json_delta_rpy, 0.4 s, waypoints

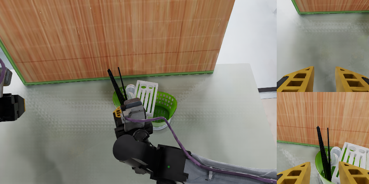R 265 46 267, 94 23 -26, 23 -97 -3, 34. L 276 358 311, 48 1 -88, 0 -100 -1, 25. Camera 32 22 849, 44 -2 -90, -5 -100 -1

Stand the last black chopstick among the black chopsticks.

{"right": {"position": {"x": -22.3, "y": -18.4, "z": 19.9}, "rotation": {"roll": -0.5, "pitch": 4.2, "yaw": -1.5}, "grip": 0.37}, "left": {"position": {"x": 0.0, "y": 0.2, "z": -0.1}, "rotation": {"roll": 0.0, "pitch": 0.1, "yaw": 0.0}, "grip": 0.28}}
